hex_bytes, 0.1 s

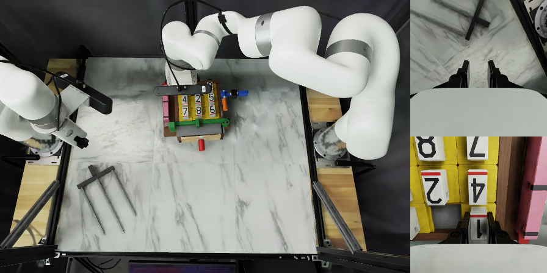R -79 875 494, 0 100 0, -100 0 -7, 20. L -367 747 253, 0 100 0, -82 0 57, 26. Camera 991, 0 94 33, 100 0 0

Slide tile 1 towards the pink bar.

800800800800800800CAA800800800800800800B09
